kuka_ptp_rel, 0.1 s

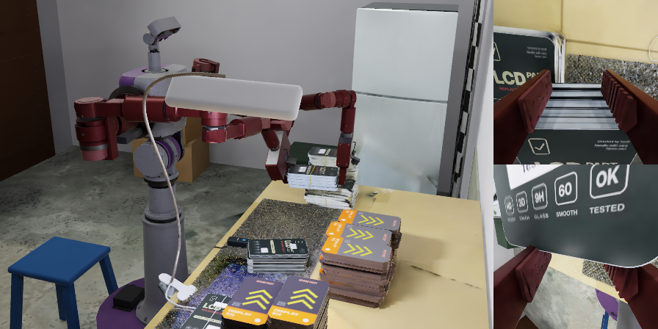R joints 3 94 -9 -78 90 48 80, 431 160 130, 14 55 -83, 10 -84 -54, 44. L joints 10 91 -31 -50 -63 108 -51, 628 188 133, -3 1 -100, 11 -99 -1, 45. Camera 949 -1674 865, -32 88 -34, 94 35 0

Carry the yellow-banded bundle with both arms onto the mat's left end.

R: PTP_REL {A1 0.41, A2 -0.46, A3 -0.31, A4 -1.21, A5 -0.48, A6 -0.14, A7 1.59}
R: GRIP(44.1)
L: PTP_REL {A1 0.24, A2 0.12, A3 0.02, A4 -1.05, A5 0.13, A6 0.08, A7 -0.68}
L: GRIP(44.1)
